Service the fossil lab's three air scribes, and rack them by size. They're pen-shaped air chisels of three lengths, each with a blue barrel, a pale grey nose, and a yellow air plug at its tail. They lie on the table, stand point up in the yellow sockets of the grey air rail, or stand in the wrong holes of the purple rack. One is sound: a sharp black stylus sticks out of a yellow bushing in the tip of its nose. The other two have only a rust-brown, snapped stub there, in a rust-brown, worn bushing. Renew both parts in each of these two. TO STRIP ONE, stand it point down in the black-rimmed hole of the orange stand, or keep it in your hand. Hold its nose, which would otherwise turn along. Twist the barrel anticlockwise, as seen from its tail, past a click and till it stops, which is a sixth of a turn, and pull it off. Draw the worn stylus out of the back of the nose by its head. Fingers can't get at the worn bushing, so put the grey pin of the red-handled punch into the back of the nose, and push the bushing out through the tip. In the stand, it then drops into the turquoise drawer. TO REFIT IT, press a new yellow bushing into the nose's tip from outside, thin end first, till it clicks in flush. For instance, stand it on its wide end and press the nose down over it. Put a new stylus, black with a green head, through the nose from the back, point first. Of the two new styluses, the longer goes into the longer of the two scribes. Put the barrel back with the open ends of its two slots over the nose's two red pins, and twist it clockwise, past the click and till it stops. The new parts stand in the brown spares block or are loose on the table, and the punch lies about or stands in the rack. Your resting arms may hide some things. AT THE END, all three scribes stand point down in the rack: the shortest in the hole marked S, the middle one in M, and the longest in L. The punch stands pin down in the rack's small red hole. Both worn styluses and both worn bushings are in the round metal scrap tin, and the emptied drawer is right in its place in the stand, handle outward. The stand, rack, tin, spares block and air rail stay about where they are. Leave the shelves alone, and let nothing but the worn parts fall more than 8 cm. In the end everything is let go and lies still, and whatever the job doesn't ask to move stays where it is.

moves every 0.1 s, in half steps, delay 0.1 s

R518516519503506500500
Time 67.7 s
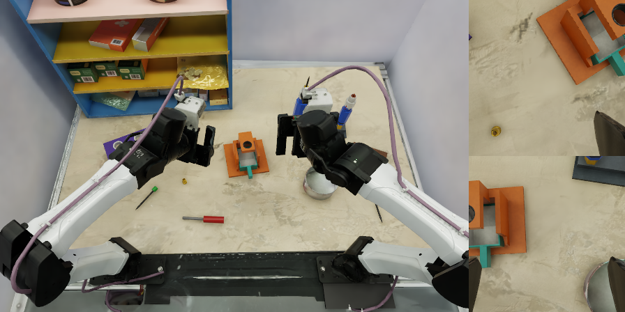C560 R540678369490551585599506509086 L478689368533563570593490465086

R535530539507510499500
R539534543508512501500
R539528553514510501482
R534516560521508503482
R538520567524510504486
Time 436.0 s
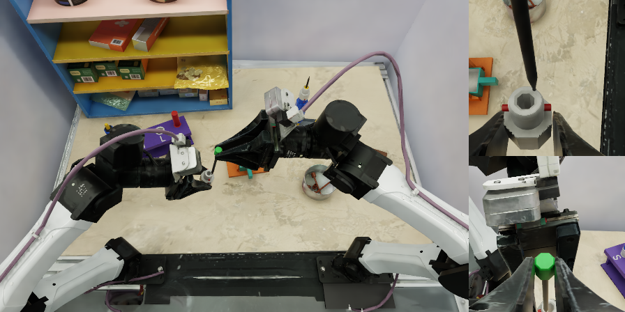C560 R493630331401486497497501600012 L487663328591536522521507402028

R502476499509502511490
R502476499509502511490
R502476499509502511490 L499504498
R502478496509500511490 L499502498
R502482496508500509490
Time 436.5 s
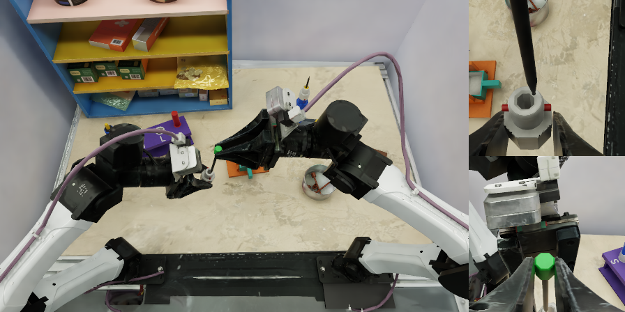C560 R493628331401484497497499600012 L487662329591535522521508403028

R502488496505500506490
R502492499
hold
R500504503
R498504501
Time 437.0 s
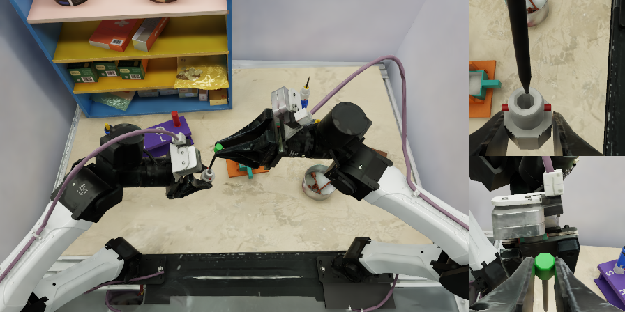C560 R493626330402480496497496600012 L487662329591536522521508403028

R498506501
R498504501
R500504503
R500504503
R500504503
R500504503
R500504503
R500504503
R498504501
R498504501
R498504501
hold
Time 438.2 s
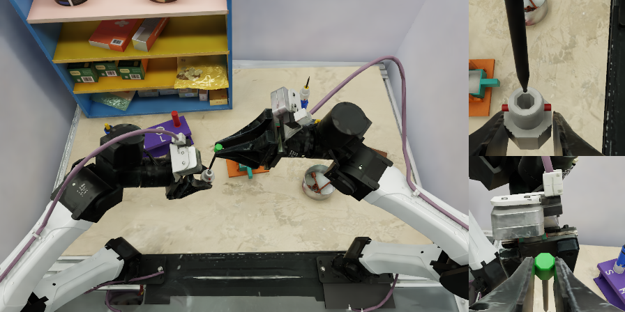C560 R493626330402481496497496600012 L487663329591536522521508402028

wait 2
R500506503
R501512507
R501514510499500498490
R502512509
R502508506500500500490
R502508506
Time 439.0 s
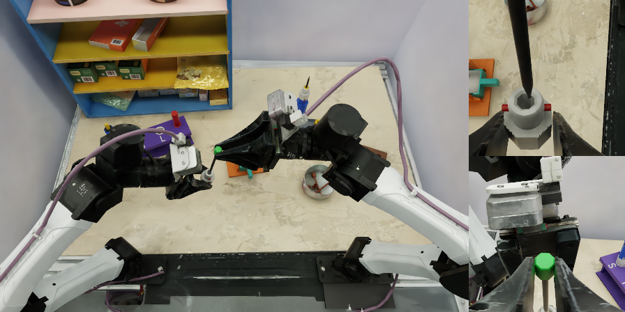C560 R493629331401483497497498600012 L487663329591536522521508402028

R504500505
R503494503
R504490502
R503490500
R503490500
R503490500
R503492500
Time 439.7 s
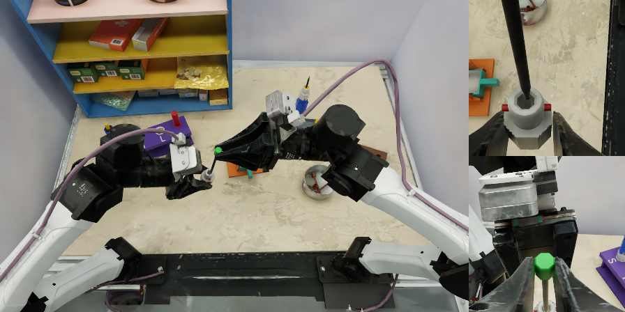C560 R493631332401484498498498600012 L487663329591536522521508402028

R502494499
R500496497
hold
hold
hold
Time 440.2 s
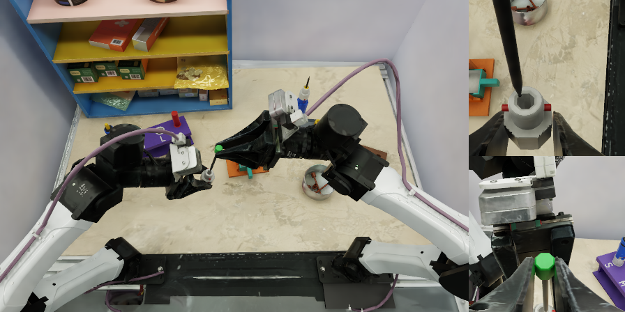C560 R493630332402482497498497600012 L487663329591536522521508402028

R499500496497498500490
R499498493
R499498493
R501498494
R501498494
R501498494
R501498494
R501498494
R501498494
R501498494
R501498494
R502498496
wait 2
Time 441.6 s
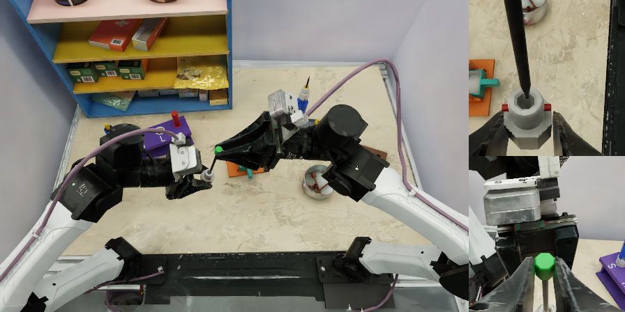C560 R493630331402482497497498600012 L487662329591536522521508402028

hold
hold
hold
hold
hold
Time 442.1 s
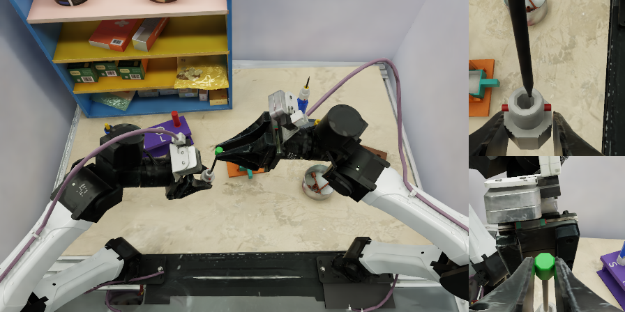C560 R493630331402483497497498600012 L487662329591536522521508402028

hold
R499496506
R499496508500500503490
R499496508
R499496508
R497500505
R495504504
R494510502
R494516505
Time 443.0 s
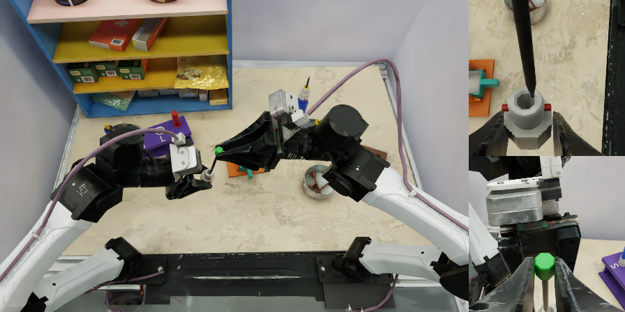C560 R493629331402482496497499600012 L487662329591536522521508402028

R494526508
R492530506
R492530506
R494524505
R494524505
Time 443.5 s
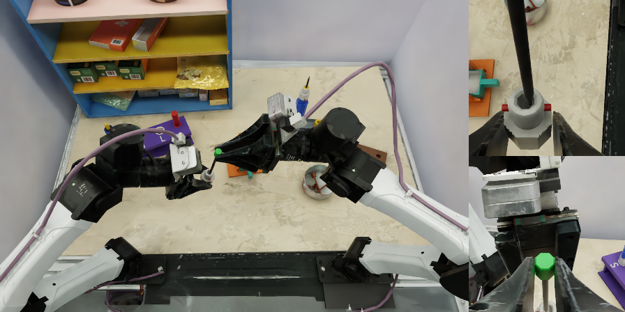C560 R493632331402482496497498600012 L487662329591536522521508402028

R493524504
R493530504
R493526504
R493524504
R493524504
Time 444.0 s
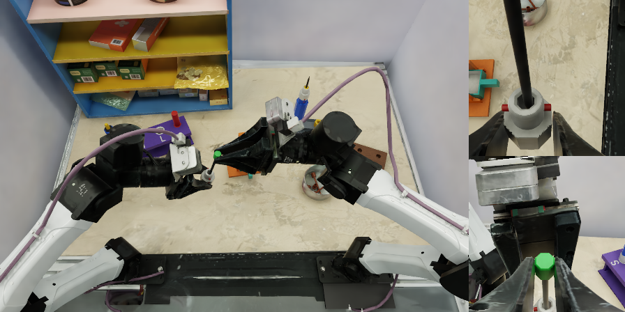C560 R492635332402482496497498600012 L487662329591536522521508402028

R491530502
R491528502
R491526502
R493524504
R491528505
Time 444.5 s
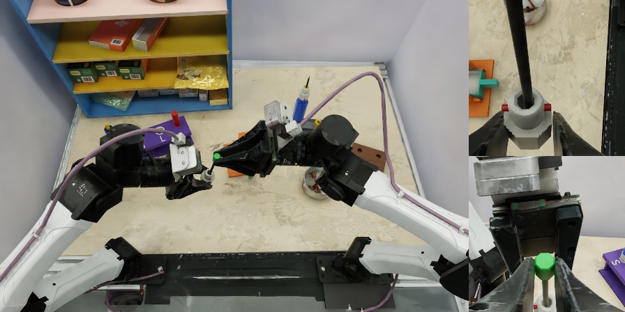C560 R492637331402481496496498600012 L487662329591536522521508402028

R491530505
R491532505
R490534506
R490536506
R490536506
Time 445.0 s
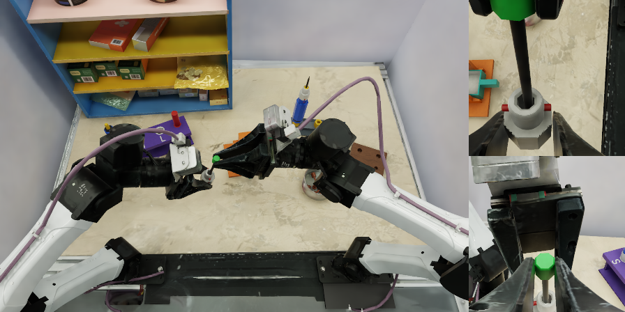C560 R492639332402481496496497600012 L487662329591536522521508402028

R487540506
R490536506
R488538505
R490536506
R490540506
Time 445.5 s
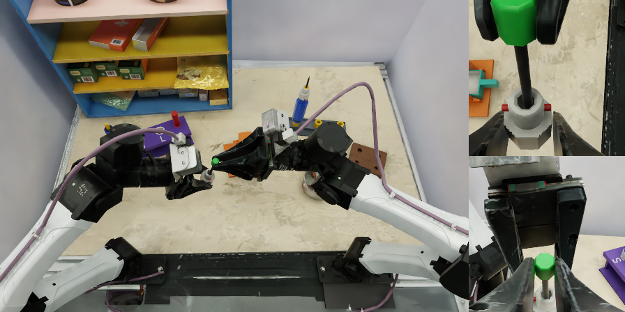C560 R491642332402480496496497600012 L487662329591536522521507402028

R490538506
R487540506
R487542506
R487546506
R490540506
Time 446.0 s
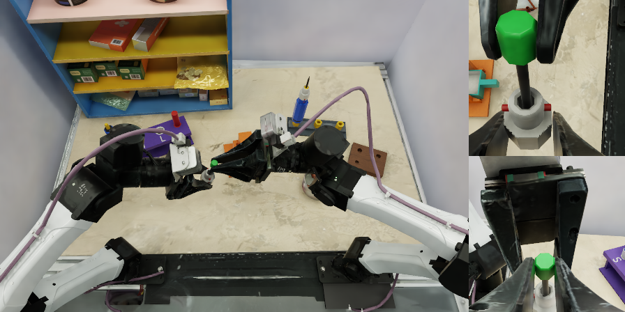C560 R490644332402480496496497600012 L487662329591536522521507402028

R491538505
R491538505
R490542506
R490540506
R491536505
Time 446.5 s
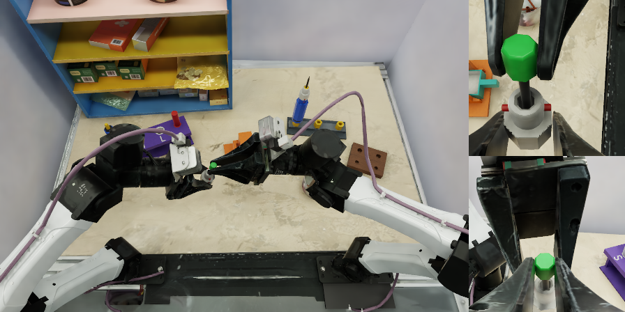C560 R490647332402480496496497600012 L487662329591536522521507402028

R493528504
R494526502
R495526504
R494526505
R495522504
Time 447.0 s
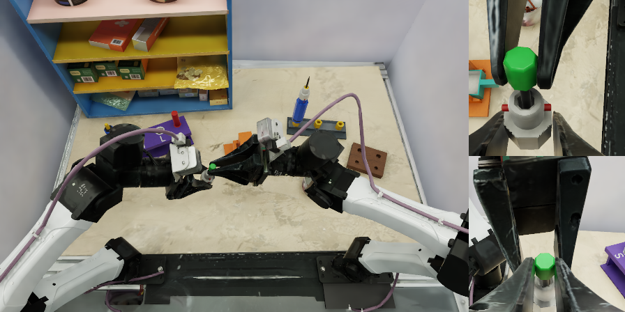C560 R489648332402480496497497600012 L487662329591536522521508402028

R495518504
R497512503
R498506501
R500504500
R500504500
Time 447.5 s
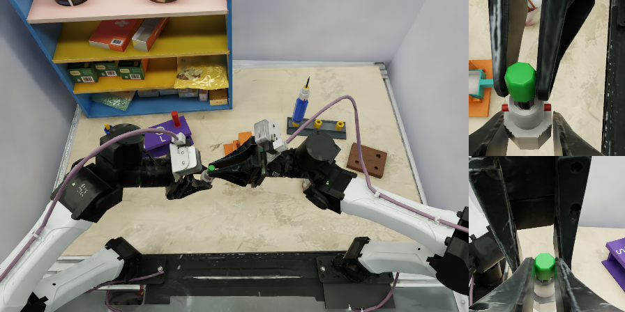C560 R489651332402481497497498600012 L487662329591536522521508402028

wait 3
R500502500502500499515
R500502500502500499515
R500502500502500499514
hold
R500494500
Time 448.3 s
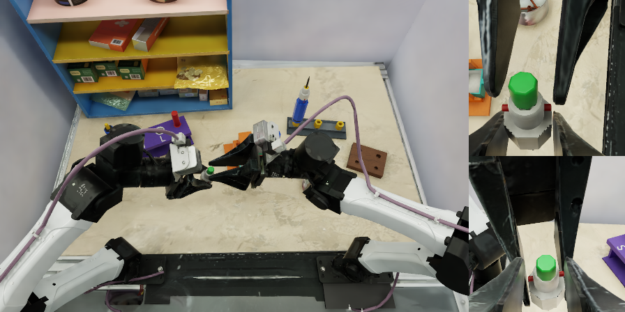C560 R489652333402482497497499600026 L487662329591536523521508403028

R500494500
R502494499
R515496503
R529498504
R546502506
R559498503
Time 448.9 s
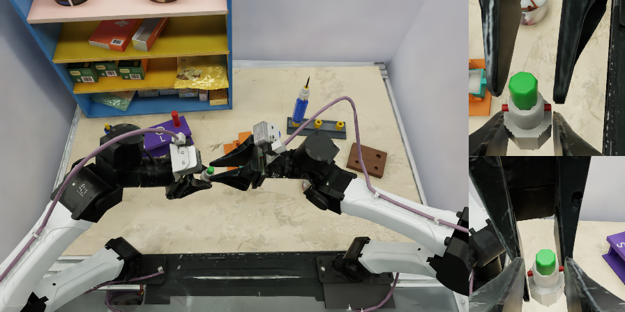C560 R490653333401483497498499600026 L487662329591536523521508403028

R560494500497512500500
R556498498492524496500
R555512509484536490500
R554530528480546485500
R555556550477552482507
